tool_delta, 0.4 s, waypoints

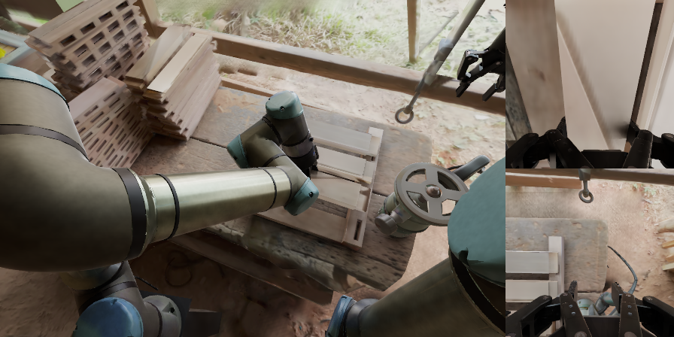R 491 439 446, 0 100 0, 93 0 -37, 50. L 133 679 349, 32 94 -13, 38 0 92, 76. Camera 763, -6 86 51, 100 7 0

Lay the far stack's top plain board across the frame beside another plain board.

R500500500500500500499 L506500517500500500465
